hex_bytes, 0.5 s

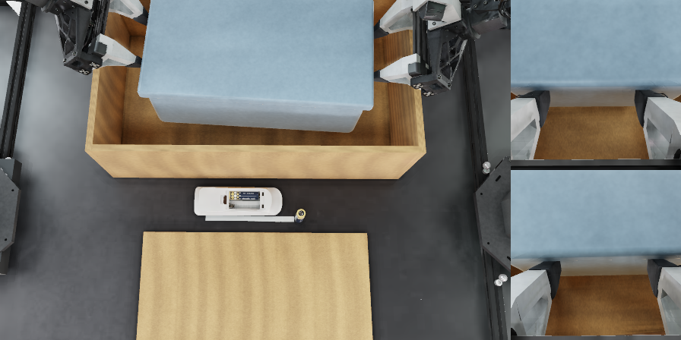R 174 673 364, -72 69 5, 8 0 100, 63. L -169 675 388, 72 70 -6, -7 -1 -100, 63. Camera 835, 0 96 27, 100 0 0

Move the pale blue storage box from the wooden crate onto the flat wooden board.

7FC8058007F180F7FC00080A7FA80581D7FD814000
